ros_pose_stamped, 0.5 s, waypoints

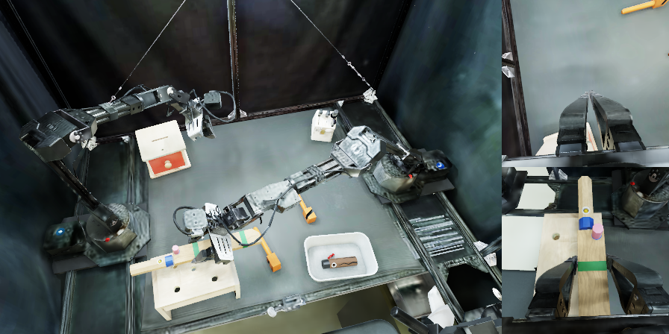R -177 230 160, -5 75 -66, 100 8 1, 42. L 214 122 158, -5 -53 -85, -99 11 -1, 0. Camera -510 150 905, 60 -13 -79, -22 -97 -1
right_pose: {position: {x: -0.1766, y: 0.2296, z: 0.1603}, orientation: {x: -0.618, y: -0.670, z: -0.281, w: 0.300}}
right_gripper: {position: 0.0416}
left_pose: {position: {x: 0.2144, y: 0.1222, z: 0.1581}, orientation: {x: 0.639, y: -0.717, z: 0.187, w: 0.205}}
left_gripper: {position: 0.0000}

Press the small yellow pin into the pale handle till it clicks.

right_pose: {position: {x: -0.1773, y: 0.2295, z: 0.1450}, orientation: {x: -0.618, y: -0.671, z: -0.281, w: 0.297}}
right_gripper: {position: 0.0252}
left_pose: {position: {x: 0.2142, y: 0.1222, z: 0.1581}, orientation: {x: 0.639, y: -0.717, z: 0.187, w: 0.205}}
